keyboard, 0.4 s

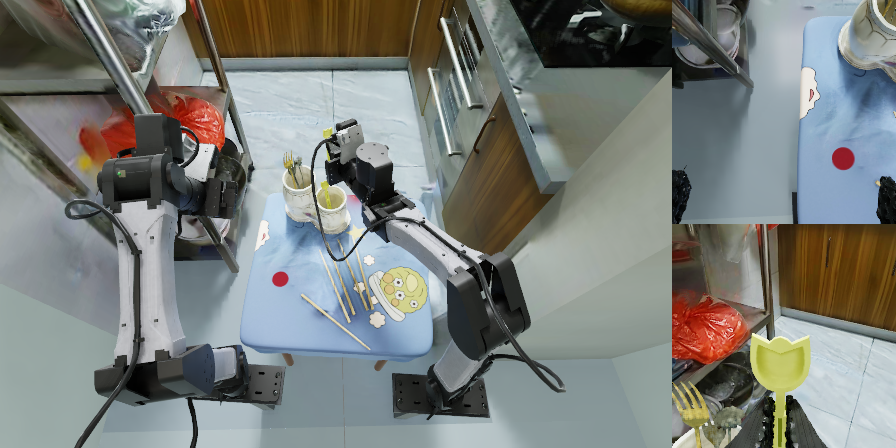R 1 588 573, -47 15 87, 88 0 48, 9. L -233 565 395, 3 87 48, 100 1 -7, 94. Camera 869, 2 85 52, 100 -2 0

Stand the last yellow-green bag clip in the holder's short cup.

R> d6 f40 s1 q1 l2 x1
